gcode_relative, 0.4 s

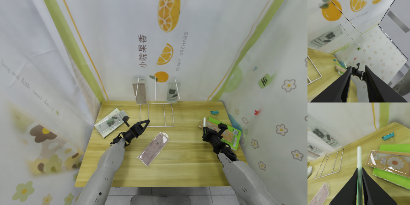R 507 -270 104, 90 11 -42, -10 -89 -44, 10. L 506 93 196, 42 -79 45, -64 9 76, 34. Base. Head 0 53. Camera 161 60 828, 61 -1 -79, -1 -100 0

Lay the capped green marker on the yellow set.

T1 G91 G1 X5.3 Y-104.2 Z-19.7 A-17.0 B11.3 C-17.1 S0.0
T2 G91 G1 X0.0 Y0.0 Z0.0 A0.0 B0.0 C0.0 S35.7
